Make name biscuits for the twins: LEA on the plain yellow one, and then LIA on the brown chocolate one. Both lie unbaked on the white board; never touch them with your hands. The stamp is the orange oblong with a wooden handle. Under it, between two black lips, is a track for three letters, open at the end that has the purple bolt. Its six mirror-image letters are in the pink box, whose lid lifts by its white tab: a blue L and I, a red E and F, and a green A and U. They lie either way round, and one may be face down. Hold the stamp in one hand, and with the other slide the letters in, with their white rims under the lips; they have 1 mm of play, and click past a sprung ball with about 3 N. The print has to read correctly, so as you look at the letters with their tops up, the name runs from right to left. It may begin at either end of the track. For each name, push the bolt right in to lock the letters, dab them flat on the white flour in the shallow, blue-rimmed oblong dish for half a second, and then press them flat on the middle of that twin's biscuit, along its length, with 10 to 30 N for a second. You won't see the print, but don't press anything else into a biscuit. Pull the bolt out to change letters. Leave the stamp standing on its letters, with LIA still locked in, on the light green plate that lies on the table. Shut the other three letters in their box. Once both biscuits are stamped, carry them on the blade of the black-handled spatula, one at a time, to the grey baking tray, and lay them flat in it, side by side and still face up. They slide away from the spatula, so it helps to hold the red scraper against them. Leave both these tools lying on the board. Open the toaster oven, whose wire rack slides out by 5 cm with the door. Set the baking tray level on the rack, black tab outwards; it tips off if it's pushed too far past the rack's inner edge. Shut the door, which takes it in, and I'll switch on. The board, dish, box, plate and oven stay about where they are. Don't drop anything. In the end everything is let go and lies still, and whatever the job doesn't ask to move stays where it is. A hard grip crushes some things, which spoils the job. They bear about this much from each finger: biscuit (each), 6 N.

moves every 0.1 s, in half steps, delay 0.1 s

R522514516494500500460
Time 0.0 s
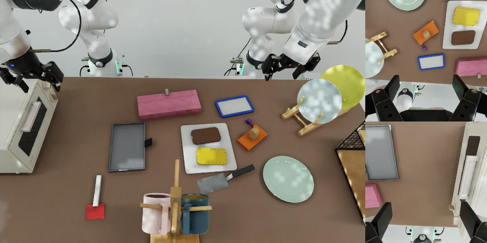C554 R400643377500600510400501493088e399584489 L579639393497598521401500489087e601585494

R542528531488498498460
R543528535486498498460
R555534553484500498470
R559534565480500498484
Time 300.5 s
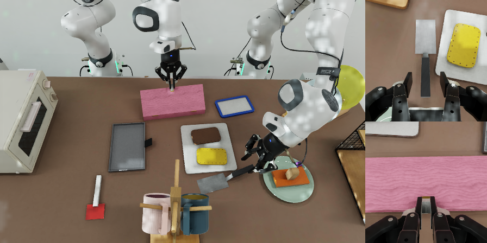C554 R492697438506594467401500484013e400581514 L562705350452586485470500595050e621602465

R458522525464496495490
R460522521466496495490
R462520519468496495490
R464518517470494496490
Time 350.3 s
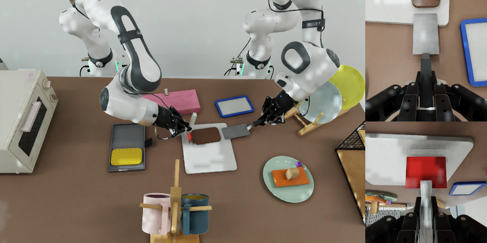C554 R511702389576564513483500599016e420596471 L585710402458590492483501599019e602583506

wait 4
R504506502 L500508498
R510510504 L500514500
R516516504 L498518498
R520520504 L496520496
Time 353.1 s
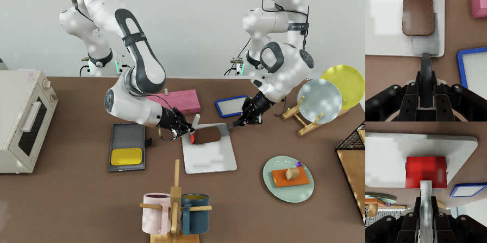C554 R514704390576564513484499599016e422597470 L563711401458590492486502599019e599583504

L466518469502494504490
L472518470502494504490
L476516472502494504490
L480516472502494504490
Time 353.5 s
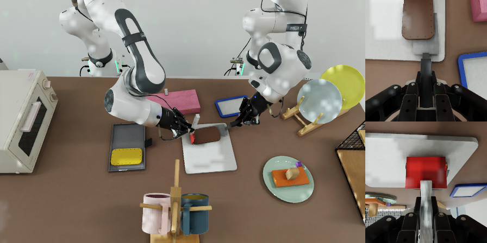C554 R513704390576564513483500599016e422597470 L562711401458590492486502599019e599583503

L480516474502494504490
L480516474502494504490
L482516476502494504490
L488516484
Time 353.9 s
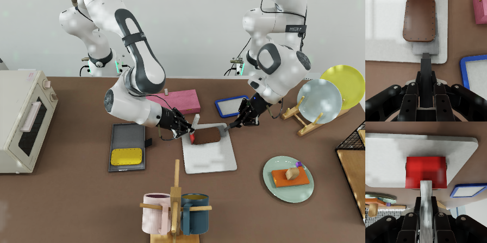C554 R513704390576564513483500599016e422597470 L560711399457590491484502599019e599584501

L494512490
L500508498
L502502502
L504498506
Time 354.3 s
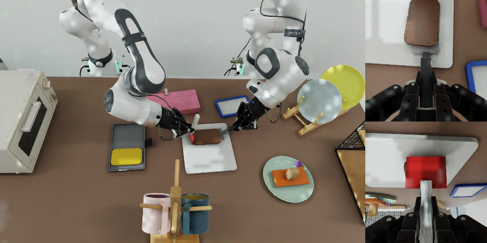C554 R513704390576564513483500599016e422597470 L559713397456589492483501599019e599584497

L504498506
L504498506
L504498506
L504498506
L504498506
L504498506
L504498506
L504498506
L504498506
L504496506
L504496506
L502496504
L502496504
L500496502
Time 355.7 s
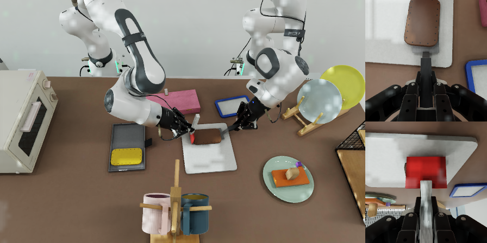C554 R513704390576564513483499599016e422597470 L559713398456589492483501598019e599584497

L500496500
L498496498
L498496496
L498496496
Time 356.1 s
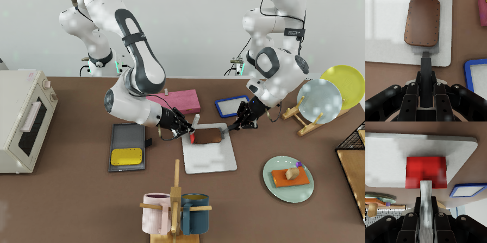C554 R513704390576564513483499599016e422597470 L559713398456590491483501598019e599584498

L498496496
R488486498 L498496496
R476472496 L498498496
R464446495
R456420493
R446406495 L498474498500500504490
R438400497 L498448500500500510490
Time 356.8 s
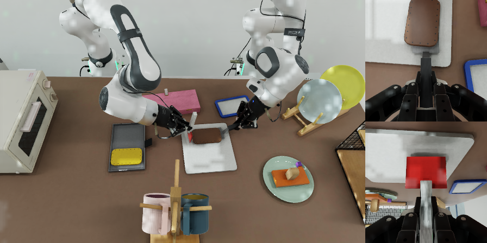C554 R510699389577563513483500599016e420595472 L559713398456590491483501598019e599584499

R430418501 L468446501500500510490
R422438503 L440452507500500510490
R428460505 L428468509500498506490
R426478505502500504490 L412484513
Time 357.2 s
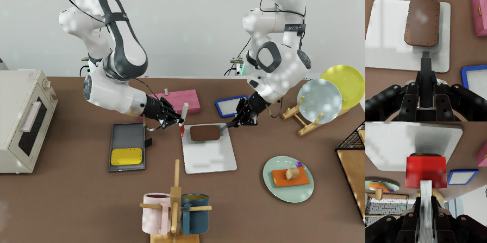C554 R501687388577562513483501598016e414590478 L556706398454588490483502598019e598584502

R426486507 L404494508
R428490505 L408500503
R424490505 L404502500
R420488505500496504490 L402506496
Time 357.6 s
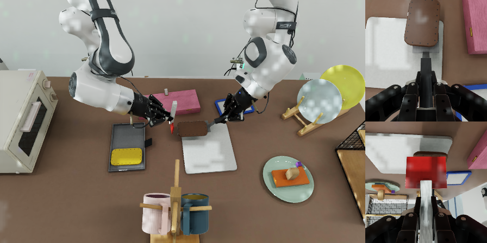C554 R491685389577562513483500599016e410588481 L541704400453588490483502598019e596583504

R424488505 L404510494502496502490
R422486505 L400514490
R420488505 L396520488
R424488507 L400522486
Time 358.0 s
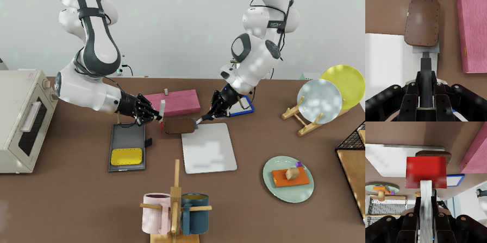C554 R482685389577563514482499598016e408587482 L530702402453588489481502598019e595584503

R422488507 L398524486504498500490
R422488507498496504490 L398524486
R424488505 L402524484
R422488505 L398522486
